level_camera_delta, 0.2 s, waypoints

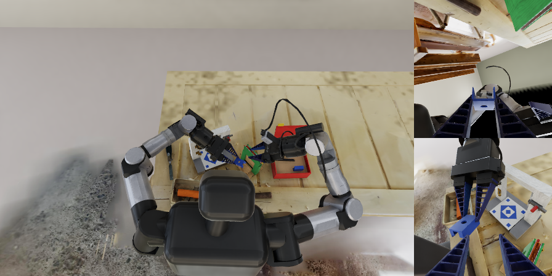R 181 943 482, -81 56 16, 28 13 95, 43. L 115 987 469, 79 48 -39, 56 -28 78, 30. Camera 1269, -1 86 51, 100 2 0

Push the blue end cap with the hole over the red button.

R502508503506499501501 L501501520471478498470
